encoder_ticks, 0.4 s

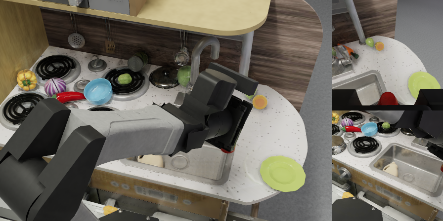R joints -27 75 41 0 -4 -3, 332 -157 183, 77 -31 -55, -37 -93 0, 28. Camera -256 -192 829, 68 20 -71, 28 -96 0
1741,2899,2514,2052,2001,2015,28

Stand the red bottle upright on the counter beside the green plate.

1696,2969,2519,2117,1974,2002,0
